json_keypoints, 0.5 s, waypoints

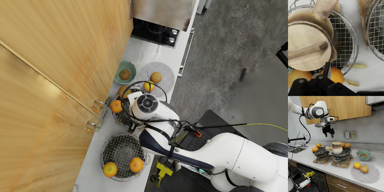R 486 131 523, 11 11 -99, -28 96 7, 88. Camera 353 220 1510, 18 -20 -96, -76 -65 0
{"arm": {"points": [472.3, 118.4, 641.6, 500.6, 79.7, 519.1, 470.5, 183.1, 527.1]}}

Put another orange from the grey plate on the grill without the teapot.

{"arm": {"points": [532.9, -49.6, 643.2, 563.3, -85.2, 520.2, 515.5, 11.3, 527.8]}}
